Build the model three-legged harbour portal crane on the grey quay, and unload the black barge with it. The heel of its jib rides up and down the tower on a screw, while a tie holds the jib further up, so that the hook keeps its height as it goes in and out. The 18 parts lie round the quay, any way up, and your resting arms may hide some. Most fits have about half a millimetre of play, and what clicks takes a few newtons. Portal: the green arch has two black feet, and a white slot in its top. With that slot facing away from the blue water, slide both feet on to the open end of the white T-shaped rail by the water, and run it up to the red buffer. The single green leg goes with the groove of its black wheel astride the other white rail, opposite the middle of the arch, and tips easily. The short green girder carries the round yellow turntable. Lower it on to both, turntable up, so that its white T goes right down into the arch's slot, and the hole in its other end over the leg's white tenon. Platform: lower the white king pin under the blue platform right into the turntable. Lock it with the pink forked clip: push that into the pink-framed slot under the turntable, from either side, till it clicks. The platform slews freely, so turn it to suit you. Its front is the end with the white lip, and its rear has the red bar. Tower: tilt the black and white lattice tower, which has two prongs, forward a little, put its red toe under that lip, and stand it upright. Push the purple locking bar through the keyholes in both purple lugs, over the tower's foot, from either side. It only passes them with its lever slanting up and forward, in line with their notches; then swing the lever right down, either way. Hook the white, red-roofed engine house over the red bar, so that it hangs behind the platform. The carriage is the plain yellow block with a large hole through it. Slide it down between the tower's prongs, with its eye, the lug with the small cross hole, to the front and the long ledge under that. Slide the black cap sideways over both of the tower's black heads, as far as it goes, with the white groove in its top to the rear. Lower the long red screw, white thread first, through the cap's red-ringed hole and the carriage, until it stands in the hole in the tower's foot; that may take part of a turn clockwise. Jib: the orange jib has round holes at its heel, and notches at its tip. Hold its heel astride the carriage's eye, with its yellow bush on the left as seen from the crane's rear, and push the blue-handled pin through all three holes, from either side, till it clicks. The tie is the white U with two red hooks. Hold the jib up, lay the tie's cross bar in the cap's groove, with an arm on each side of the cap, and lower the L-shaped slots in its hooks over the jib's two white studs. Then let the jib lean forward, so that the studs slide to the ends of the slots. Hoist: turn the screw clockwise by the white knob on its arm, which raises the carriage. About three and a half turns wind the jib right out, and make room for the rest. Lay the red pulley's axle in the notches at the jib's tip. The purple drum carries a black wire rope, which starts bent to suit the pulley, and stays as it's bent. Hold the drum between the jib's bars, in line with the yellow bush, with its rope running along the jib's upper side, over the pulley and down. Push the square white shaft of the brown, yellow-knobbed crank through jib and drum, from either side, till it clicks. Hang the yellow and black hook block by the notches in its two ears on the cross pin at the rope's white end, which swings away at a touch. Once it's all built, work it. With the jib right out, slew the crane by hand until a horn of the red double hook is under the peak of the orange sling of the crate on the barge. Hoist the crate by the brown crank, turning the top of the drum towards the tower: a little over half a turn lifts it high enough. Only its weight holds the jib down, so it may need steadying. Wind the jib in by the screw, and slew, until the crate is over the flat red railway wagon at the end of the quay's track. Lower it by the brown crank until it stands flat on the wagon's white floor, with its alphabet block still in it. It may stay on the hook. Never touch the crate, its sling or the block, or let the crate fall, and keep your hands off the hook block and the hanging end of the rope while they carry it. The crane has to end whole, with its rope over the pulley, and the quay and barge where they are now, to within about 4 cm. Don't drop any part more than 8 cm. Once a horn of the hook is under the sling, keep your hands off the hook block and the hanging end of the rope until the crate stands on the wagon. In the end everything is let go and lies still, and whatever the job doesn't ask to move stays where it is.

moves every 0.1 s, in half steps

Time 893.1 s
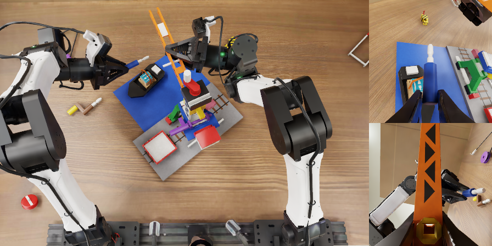C572 R484671358401489508491598518022 L454689356584545528545467417014

L433564569521494520490
L429570565523494520490
L428570561521494520490
L428570559521494520490
L426574557521494521490
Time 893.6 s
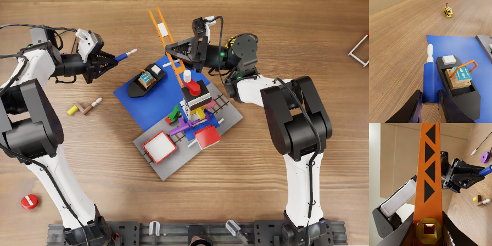C572 R484671358401489508491598518022 L443699367579548538550483415014

L428572553519494521490
L431568547517494519490
L441558538513494517490
L454558529509494515490
L462556523507496511490
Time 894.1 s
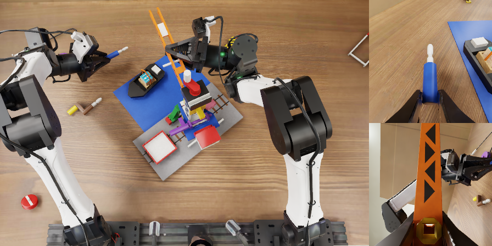C572 R484671358401489508491598518022 L435708374575550544553496416014

L469556518503496508490
L471552514501496508490
L473546512501496508490
L475544510502496506490
L475548508500498506490
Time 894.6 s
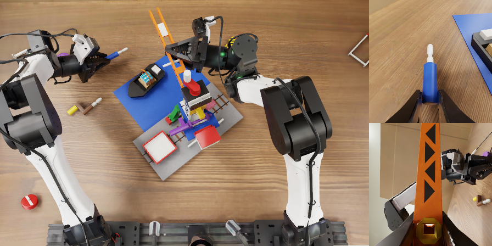C572 R484671358401489508491598518022 L434711375574550546554498416014

L478550504498498506490
L477548506498498506490
L477544506500496506490
L475538508500496506490
L477534506500496506490
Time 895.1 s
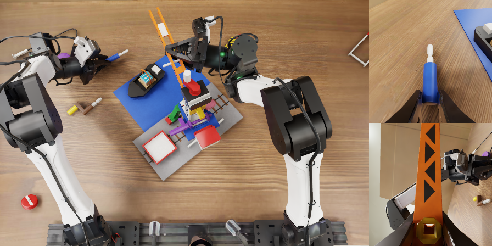C572 R484671358401489508491598518022 L434714375574550545553498415014

L478536504498496504490
L478534504498496504490
L478534504498496504490
L478534504498496504490
L482528505
L488512505
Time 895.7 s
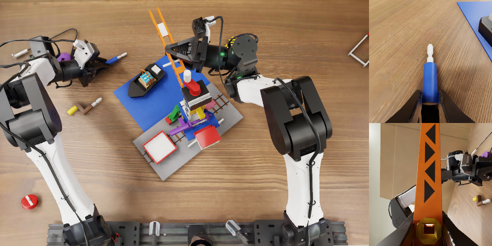C572 R484671358401489508491598518022 L432718375573551546555497416014

L494504506
L496504504
L498504502
hold
hold
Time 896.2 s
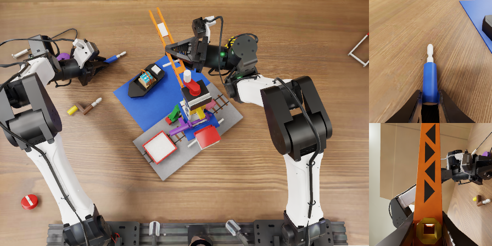C572 R484671358401489508491598518022 L431718376572551546555498416014

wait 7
L500502498500500500514
L500502498500500500510
L500502498500500500507
L502502496
L502502496
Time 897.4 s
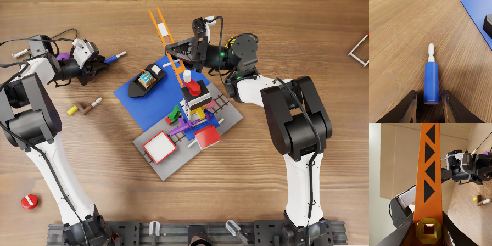C572 R484671358401489508491598518022 L431718376572551547555499416024

L502502496
L502502496
L502502498
L502502498
L502502498
L502502498
L502502498
L502502498
L502502498
hold
R499478510516504497490 L491494489
R499456518530508496490 L479486480
R500436522546510495490 L488460477492500497500
R500408526562512498490 L499434480490500499500
R502412524564510499490 L524416496490500501505
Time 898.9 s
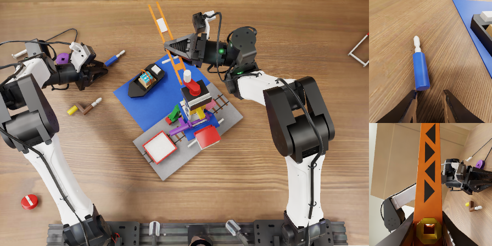C572 R484668361401492510496595531022 L431718370574553541555488417025

R502434522558510498490 L541398513494500504505
R503458518550510498490 L559380522494498502500
R503466514538508499490 L552386526
R501476516536508499490 L550382524500496500505
R501484520536508497490 L553384516494494498505
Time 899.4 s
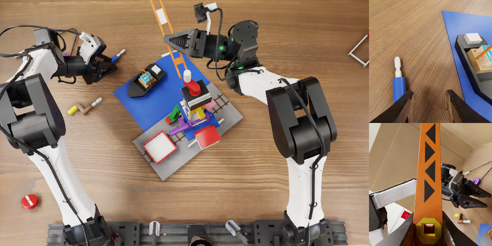C572 R484665363401492511499585553022 L440710370574558535555479419032

R500494524540508497490 L561378510492494497500
R501498520532506496490 L551388514
R500510522530508496490 L553384512498494498500
R500524524530508496490 L556384504494494498500
R500532528532508494490 L564376501492492497500
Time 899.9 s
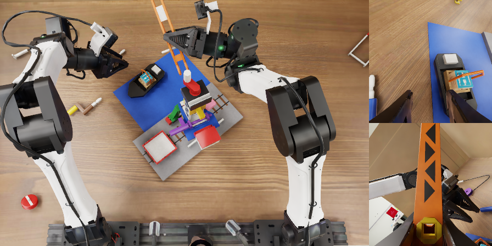C572 R484665365401491513502573568022 L451702368574562528556467424033

R500528524524506496490 L552384508
R500524524528508496490 L552380506502492498505
R500522524530508494490 L554380496498492498505
R500526526534508494490 L565376489494490498500
R500522522526506496490 L555386494500494498500
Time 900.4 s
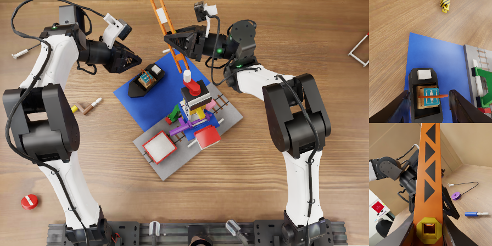C572 R484669367401492514507561579022 L462692365573565524559460430037

R500532524532508494490 L554386500496484500500
R500536526541510493490 L558388504490472503500
R500530524535508492490 L546396505494476504500
R502534526537510493490 L541398515496470504500
R502536528543510491490 L532406526494462506500
